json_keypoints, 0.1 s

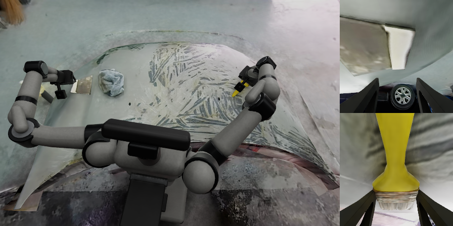R 612 -422 973, 29 -18 -94, 58 82 3, 50. L 417 553 997, 42 4 -91, -23 97 -6, 47. Base. Camera -62 -57 1797, 43 5 -90, 16 -99 3
{"right": {"points": [577.4, -401.1, 1085.6, 592.0, -450.8, 971.8, 632.5, -393.5, 973.6]}, "left": {"points": [366.7, 547.9, 1106.4, 409.2, 585.2, 995.3, 424.7, 520.2, 999.6]}, "base": [0.0, 0.0, 0.000]}

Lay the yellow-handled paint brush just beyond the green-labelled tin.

{"right": {"points": [577.7, -400.3, 1085.9, 602.9, -435.2, 972.5, 622.8, -407.0, 973.5]}, "left": {"points": [366.7, 547.9, 1106.3, 409.1, 585.7, 995.3, 424.8, 519.6, 999.6]}}
